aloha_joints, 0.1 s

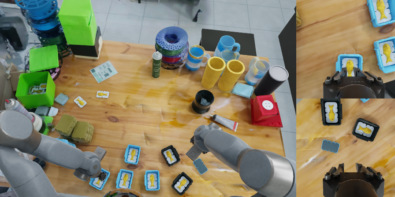R joints -87 -70 34 122 24 6 -25, 401 -267 139, 20 -7 -98, 61 79 7, 34. L joints 108 60 -43 -138 -151 9 -29, 227 197 25, 0 -1 -100, -34 -94 1, 21. Camera 42 -43 1233, 48 3 -88, 10 -99 2
[1.881, 1.054, -0.759, -2.415, -2.641, 0.159, -0.506, 0.20, -1.526, -1.220, 0.589, 2.127, 0.426, 0.100, -0.442, 0.33]

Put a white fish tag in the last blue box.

[1.908, 1.027, -0.778, -2.406, -2.626, 0.165, -0.536, 0.00, -1.526, -1.220, 0.589, 2.127, 0.426, 0.100, -0.442, 0.33]
